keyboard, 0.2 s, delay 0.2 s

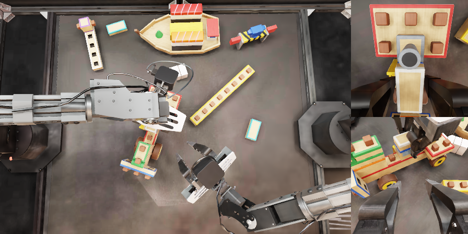R 23 566 -14, -61 51 61, 70 -1 72, 35. L -59 600 66, -3 100 2, 95 3 -32, 38. Camera 697, 0 99 13, 100 0 0

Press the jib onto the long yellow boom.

R> d8 r2 w10 k2 e3 l1 z19 L> a9 r13 w7 q1 z15
